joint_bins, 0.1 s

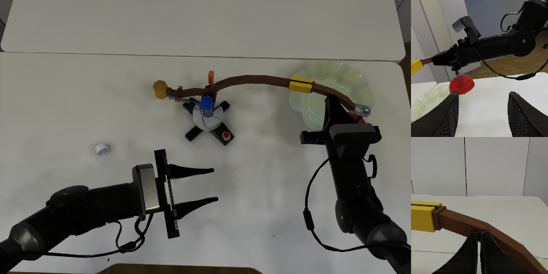R joints 8 97 -38 1 -52 -1, 451 -235 248, 99 16 -2, 16 -99 -1, 0. L joints -30 84 -39 59 -53 -26, 255 -8 282, 29 -96 -8, -94 -26 -24, 40. Camera 106 -16 863, 38 3 -93, 9 -100 0

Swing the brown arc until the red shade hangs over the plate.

125 132 122 121 129 132 0 128 128 128 128 128 128 102
